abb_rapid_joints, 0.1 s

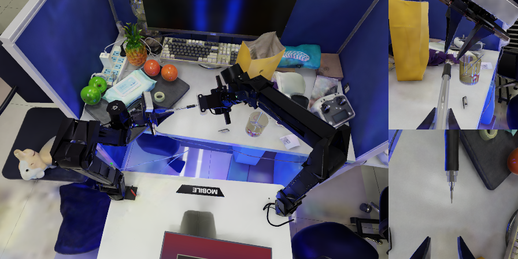R joints 39 94 81 -43 -10 -74, 321 -17 183, 31 47 -83, 82 30 48, 22. L joints -2 83 18 67 69 1, 275 135 178, 33 -94 0, -94 -33 1, 8. Camera -176 14 894, 47 3 -88, 9 -100 1
T_ROB_R: MoveAbsJ [39.1,93.7,81.2,-42.8,-9.8,-74.1], vmax, fine, tool0;
T_ROB_R: g_MoveTo 21.9;
T_ROB_L: MoveAbsJ [-1.8,83.3,17.6,66.6,68.7,0.6], vmax, fine, tool0;
T_ROB_L: g_MoveTo 8.2;

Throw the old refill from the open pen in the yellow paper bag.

T_ROB_R: MoveAbsJ [41.7,95.4,83.5,-42.8,-7.9,-71.1], vmax, fine, tool0;
T_ROB_R: g_MoveTo 21.5;
T_ROB_L: g_MoveTo 0.0;
